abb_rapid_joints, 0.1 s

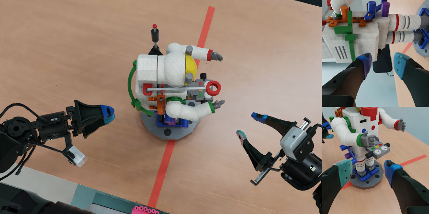R joints 32 70 -71 81 36 34 46, 283 -154 241, 46 88 -14, 89 -46 3, 41. L joints -1 -52 42 70 39 41 -46, 249 138 162, 51 -85 -9, -5 8 -100, 27. Camera 60 -38 912, 30 9 -95, 28 -96 0
T_ROB_R: MoveAbsJ [31.7,69.7,-71.1,81.4,36.5,33.5,45.7], vmax, fine, tool0;
T_ROB_R: g_MoveTo 40.5;
T_ROB_L: MoveAbsJ [-1.1,-52.3,41.8,69.7,39.2,41.5,-45.9], vmax, fine, tool0;
T_ROB_L: g_MoveTo 27.3;

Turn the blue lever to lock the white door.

Stop;
